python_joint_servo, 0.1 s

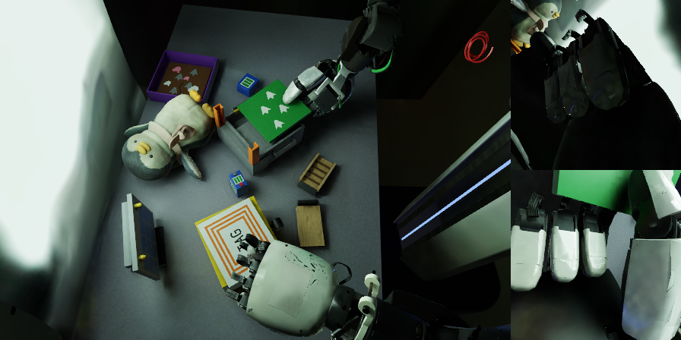R joints -27 -69 40 146 69 -15, 396 -104 81, 97 -14 -22, 25 20 95, 8, tips 42 89 65, 45 56 70, 24 75 5, 38 73 -10, 51 70 -25. L joints 73 -32 57 -11 -62 35, 437 282 188, 8 -74 -67, 93 -19 31, 35, tips 34 -99 75, 37 -39 78, 22 -73 12, 37 -72 -1, 51 -71 -14. Camera 461 380 678, 1 -46 -89, -100 -2 0
right.servo_j([-0.477, -1.201, 0.697, 2.555, 1.205, -0.264])
right.gripper.move(0.008)
right.move_thumb(0.042, 0.089, 0.065)
right.move_index(0.045, 0.056, 0.070)
right.move_middle(0.024, 0.075, 0.005)
right.move_ring(0.038, 0.073, -0.010)
right.move_little(0.051, 0.070, -0.025)
left.servo_j([1.280, -0.551, 1.003, -0.191, -1.078, 0.611])
left.gripper.move(0.035)
left.move_thumb(0.034, -0.099, 0.075)
left.move_index(0.037, -0.039, 0.078)
left.move_middle(0.022, -0.073, 0.012)
left.move_ring(0.037, -0.072, -0.001)
left.move_little(0.051, -0.071, -0.014)

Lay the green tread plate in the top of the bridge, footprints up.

right.servo_j([-0.488, -1.205, 0.709, 2.562, 1.195, -0.289])
right.gripper.move(0.000)
left.gripper.move(0.040)
left.move_index(0.037, -0.040, 0.078)
